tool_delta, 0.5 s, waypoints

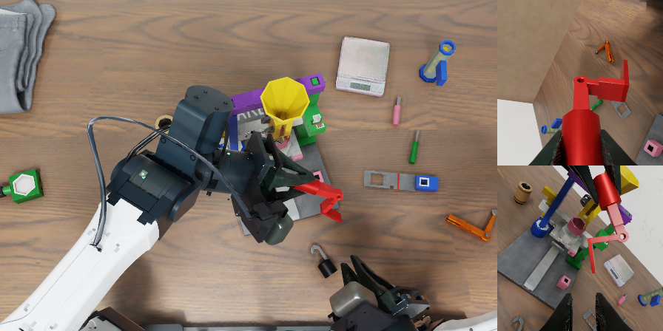R 140 660 83, -38 31 87, 65 -58 49, 16. L 75 640 197, 91 42 0, -37 79 -48, 22. Camera 925, 0 95 33, 100 0 0

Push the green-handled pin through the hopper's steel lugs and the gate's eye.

R466511519494477523525 L431549470532479515478
